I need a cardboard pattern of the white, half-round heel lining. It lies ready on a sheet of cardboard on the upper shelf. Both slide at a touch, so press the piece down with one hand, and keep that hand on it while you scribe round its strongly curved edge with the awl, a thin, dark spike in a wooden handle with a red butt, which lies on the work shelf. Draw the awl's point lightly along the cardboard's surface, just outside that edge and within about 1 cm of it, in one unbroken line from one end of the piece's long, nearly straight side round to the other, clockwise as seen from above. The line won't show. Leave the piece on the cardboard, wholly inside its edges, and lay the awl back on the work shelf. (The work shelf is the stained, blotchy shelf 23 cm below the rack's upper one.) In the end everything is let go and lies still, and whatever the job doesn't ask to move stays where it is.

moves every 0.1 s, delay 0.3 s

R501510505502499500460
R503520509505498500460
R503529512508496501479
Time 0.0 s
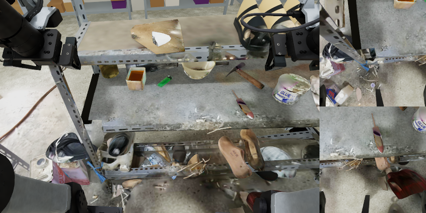C548 R574569341502588547600499496098 L437568347503588547600498496098

R502531511510494501500
R501531512511493502500
R500532512510493502500
R500533513510492502500
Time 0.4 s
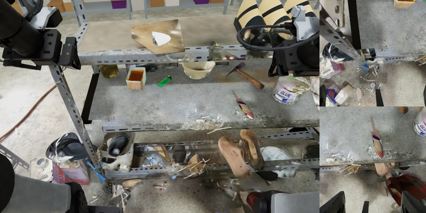C548 R576578346502586551600500497057 L437568347503588547600498496098

R500532513511492502500
R500532513511492502500
R499532513511492502500
R499531513511492502500
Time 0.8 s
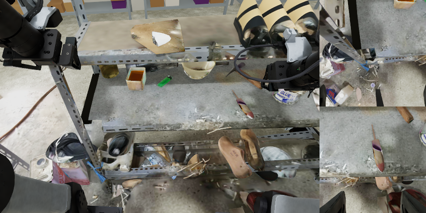C548 R578593352498578562600501502057 L437568347503588547600498496098

R499533514510492502500
R500536515509492502500
R500539514508492503500
R499538513507493503500
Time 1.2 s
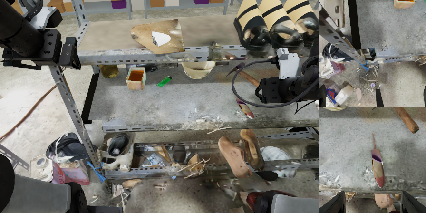C548 R580603357495570571600500507057 L437568347503588547600498496098

R498534511507493503500
R498528509506493503500
R498523507505494503500
R498517506504495502500
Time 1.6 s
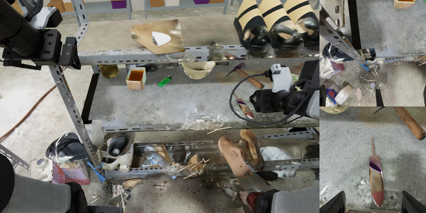C548 R581616363490562578599500512057 L437568347503588547600498496098

R498514505504496502500
R499511504503496501500
R499509503503497501500
R499508503503497501500
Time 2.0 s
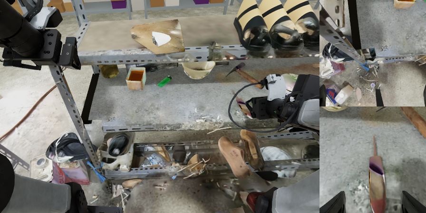C548 R582624366486557581599501516057 L437568347503588547600498496098

R499507503503497501500
R499508503502497501500
R499507503502497501500
R499504502
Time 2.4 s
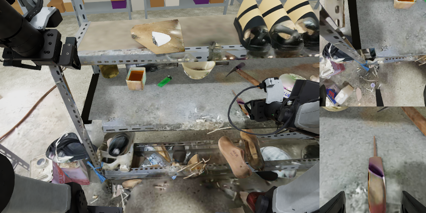C548 R582627367485555582598501518057 L437568347503588547600498496098

hold
hold
hold
hold
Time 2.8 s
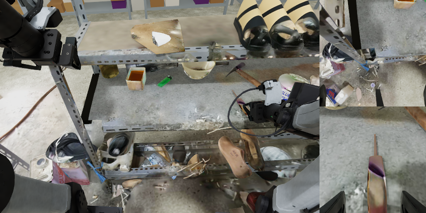C548 R582630368483554582598502519057 L437568347503588547600498496098

hold
hold
hold
hold
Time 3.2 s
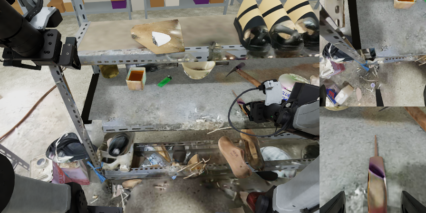C548 R582629368483553583598502520057 L437568347503588547600498496098

R501505502503501500500
R502510504505501501500
R501520504507502503500
R500523504507502505500
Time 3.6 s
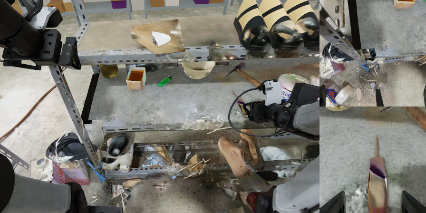C548 R582629369482551584598500520057 L437568347503588547600498496098

R498522502504502506500
R498518501502502507500
R499513503503502505500
R499512503503502505500
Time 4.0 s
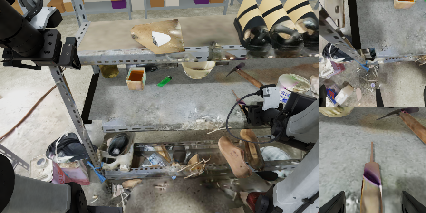C548 R583634371483542589598496520057 L437568347503588547600498496098

R498512502502502505500
R498511502502501505500
R498508501501501504500
R498508501500501504500
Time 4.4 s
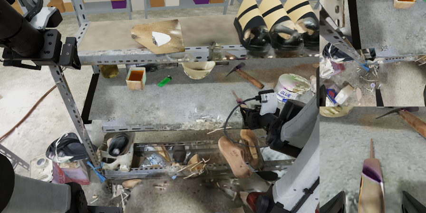C548 R583638372484536592598497519057 L437568347503588547600498496098

R498507503502501504500
R498506503501501504500
R498505501499501504500
R499500502
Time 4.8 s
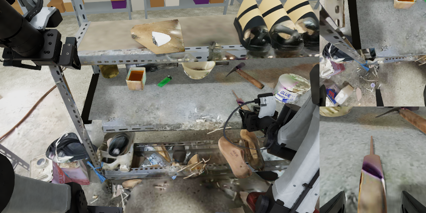C548 R582640372483533593598498518057 L437568347503588547600498496098

R499500502
R499500502
hold
hold
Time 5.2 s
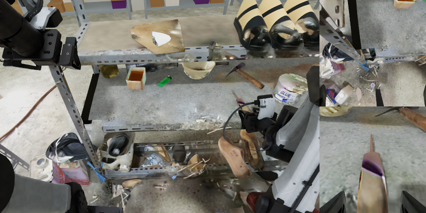C548 R582642372483533593598499518057 L437568347503588547600498496098

hold
hold
hold
hold
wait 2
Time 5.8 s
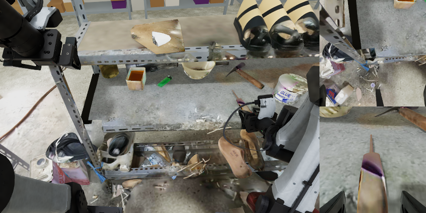C548 R582641372483532593598500517057 L437568347503588547600498496098

R501500501500500500460 L500500500500500500460
R501500501500500500460 L500500500500500500460
R501500501500500500464 L500500500500500500469
R501500501500500499472 L500500500500500500487
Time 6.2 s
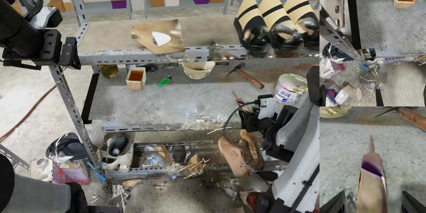C548 R582641372483532593599501517046 L437568347503588547600498496088

R501500501500500499473 L500500500500500500494
R501500501500500499473
hold
hold
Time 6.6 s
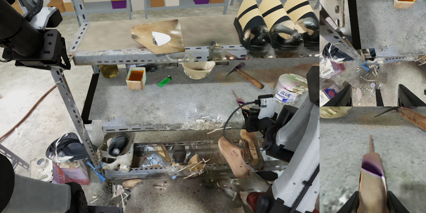C548 R582641373483532593599502517028 L437568347503588547600498496046

R500490495498500500490
R499481488496500501490
R498468481495499501490
R496459476496499501490
R497450477499498500490
R497458485503497497490
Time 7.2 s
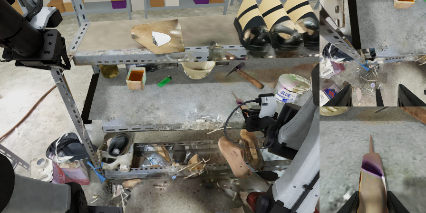C548 R581641370482539590598507516028 L437568347503588547600498496046

R494461485502496499490
R490464481498496502490
R489453481499497503490
R496453494506497499490
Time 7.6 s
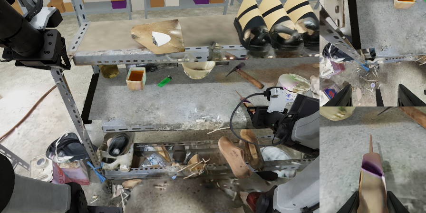C548 R581630363481546587598514514028 L437568347503588547600498496046

R495451498506497501490
R490454494501497506490
R486449491501498508490
R486441495503499509490
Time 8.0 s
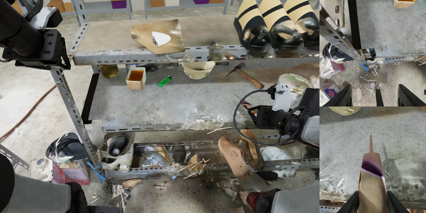C548 R577623356477553582597522513028 L437568347503588547600498496046

R483442494502499510490
R483445494501499511490
R481444495501499511490
R479444495501498512490
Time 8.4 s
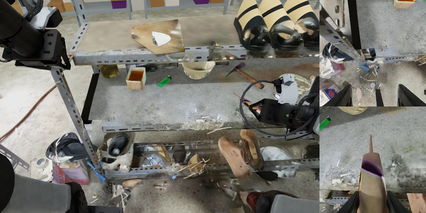C548 R572613350472558576594534508028 L437568347503588547600498496046

R479445495502498512490
R478444497502499512490 L504500502501501500500
R475444497500499513490 L508500504503503500500
R476447498500499513490 L510501506504503499500
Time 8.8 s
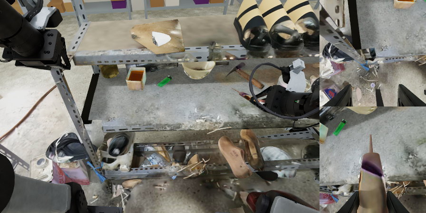C548 R567600346465561571588548502028 L437568347503588547600498496046

R476448501500500514490 L517500509506505499500
R474450503499500515490 L523498511508507498500
R475456504498500514490 L523498510508506498500
R474458509497500516490 L523498512507507497500
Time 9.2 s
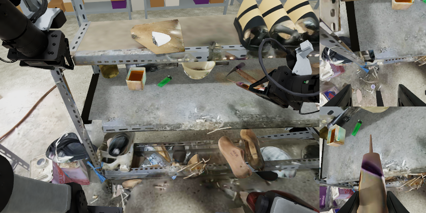C548 R561587344458561567580560496028 L438569349504588548600499493046

R472459513496501517490 L525498515507508497500
R474463513497501516490 L522498514507508497500
R473466516496501517490 L523501515505508496500
R472467520495501517490 L524501517505509495500
